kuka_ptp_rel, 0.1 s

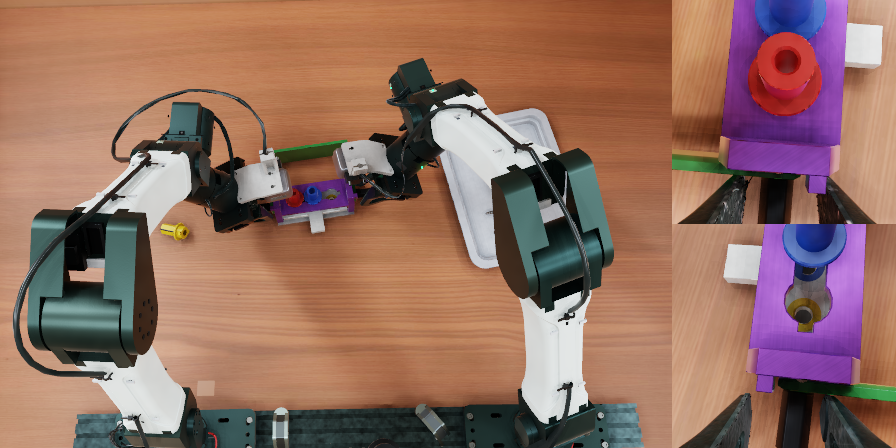R joints 20 128 92 -53 -35 -82, 367 -19 38, -16 55 -82, 97 22 -4, 32. L joints -4 110 64 -37 30 74, 345 146 32, 8 -50 -86, -98 -18 1, 32. Camera 17 19 892, 33 1 -95, -2 -100 -2

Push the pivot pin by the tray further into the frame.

R: PTP_REL {A1 -0.65, A2 -0.58, A3 1.39, A4 -2.25, A5 -0.43, A6 -0.89}
R: GRIP(31.8)
L: PTP_REL {A1 0.52, A2 -0.53, A3 0.44, A4 -1.31, A5 0.39, A6 0.75}
L: GRIP(32.5)
